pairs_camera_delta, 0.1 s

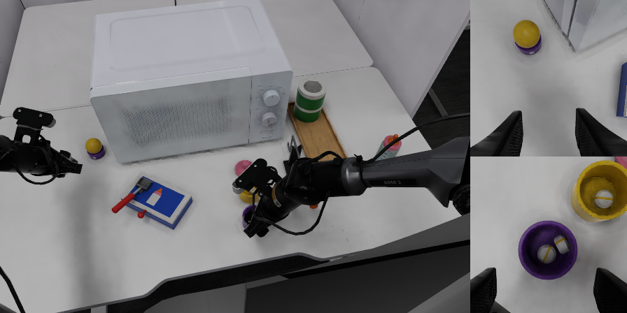R 61 124 796, -24 38 89, 67 -60 44, 74. L -378 13 799, 13 10 99, 97 21 -15, 39. Camera 796, 0 -59 -80

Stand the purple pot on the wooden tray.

R: position x=-3 y=-3 z=+2 rotation rx=+0.3 ry=-0.7 rz=+1.2 grip=+1 | L: position x=-11 y=-7 z=+3 rotation rx=-0.4 ry=-0.5 rz=-1.6 grip=+1
